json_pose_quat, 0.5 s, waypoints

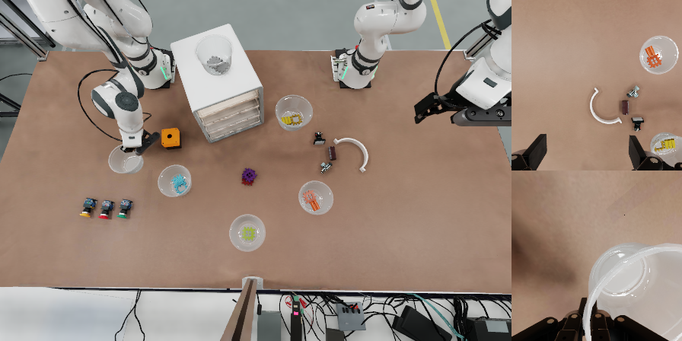R 417 -539 57, 9 -37 -93, 84 -47 27, 8. L 519 492 485, 0 3 -100, -1 -100 -3, 89. Camera 844 38 1050, -31 -2 -95, -1 100 -2
{"right": {"position": [0.417, -0.539, 0.057], "rotation": [0.187, 0.854, 0.482, -0.052], "gripper": 0.008}, "left": {"position": [0.519, 0.492, 0.485], "rotation": [0.013, -1.000, 0.005, 0.000], "gripper": 0.089}}

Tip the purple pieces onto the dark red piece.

{"right": {"position": [0.414, -0.529, 0.083], "rotation": [0.181, 0.854, 0.484, -0.053], "gripper": 0.034}}
